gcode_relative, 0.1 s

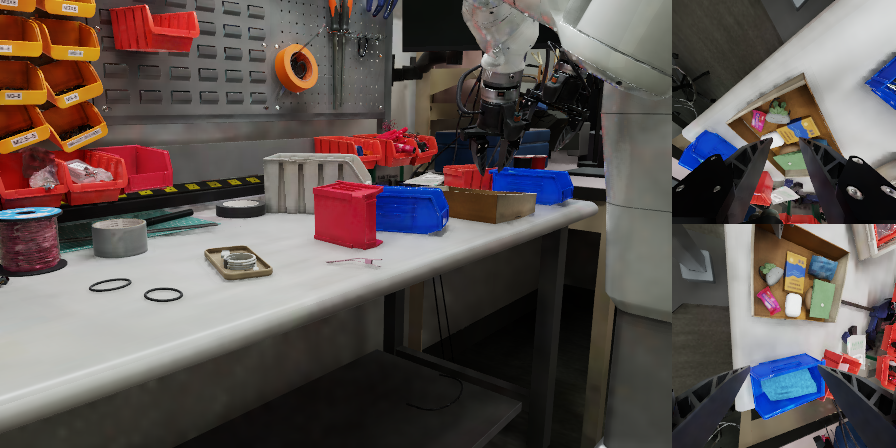R 336 -499 161, 34 0 -94, 94 -2 34, 82. L 373 -307 110, 20 -30 -93, 61 78 -12, 32. Camera -127 840 239, 61 -76 -20, -78 -63 0

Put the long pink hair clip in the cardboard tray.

T1 G91 G1 X0.0 Y0.0 Z0.0 A0.0 B0.0 C0.0 S82.5
T2 G91 G1 X8.7 Y26.9 Z0.0 A1.9 B-1.6 C2.4 S31.6
